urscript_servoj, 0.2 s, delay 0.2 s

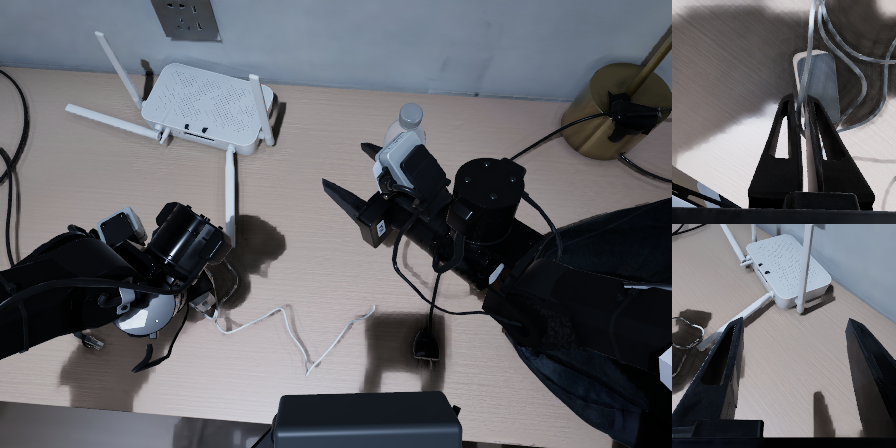R joints 41 99 -59 -35 2 -10, 398 -16 210, 68 69 -26, 71 -70 1, 60. L joints -35 95 -66 39 30 -63, 295 218 87, 31 20 -93, 52 -85 -1, 4. Camera 141 6 687, 37 -1 -93, -2 -100 0
servoj([0.7164, 1.7230, -1.0244, -0.6183, 0.0339, -0.1814]) # right
rq_move(113) # right
servoj([-0.6161, 1.6656, -1.1467, 0.6838, 0.5247, -1.1075]) # left
rq_move(245) # left

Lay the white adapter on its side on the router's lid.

servoj([-0.6710, 1.6813, -1.2816, 0.8118, 0.5308, -1.1505]) # left
rq_move(255) # left
